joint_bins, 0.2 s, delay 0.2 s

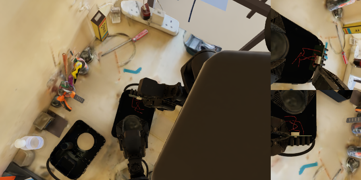R joints 31 -23 25 -129 -31 55 -32, 203 -111 96, 44 12 -89, 27 -96 0, 2. L joints 23 23 -36 -100 -9 15 -12, 212 -18 47, 43 -61 -66, -82 -58 0, 59. Camera 167 32 995, 9 -17 -98, -87 -50 0

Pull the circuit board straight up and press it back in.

126 128 130 135 130 122 130 0 128 128 128 128 128 128 128 158
